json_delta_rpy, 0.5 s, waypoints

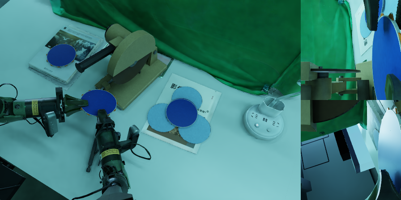R 306 21 134, 67 72 -18, -31 4 -95, 26. L 311 95 136, 67 -70 -26, -32 5 -95, 3. Camera 106 -265 829, 41 23 -88, 50 -87 1

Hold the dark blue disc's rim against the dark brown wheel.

{"right": {"position": {"x": 6.8, "y": 7.4, "z": -1.4}, "rotation": {"roll": -0.5, "pitch": 0.1, "yaw": -0.2}, "grip": 0.00}, "left": {"position": {"x": -0.5, "y": -0.5, "z": 0.1}, "rotation": {"roll": 0.0, "pitch": -0.1, "yaw": -0.1}, "grip": 0.00}}
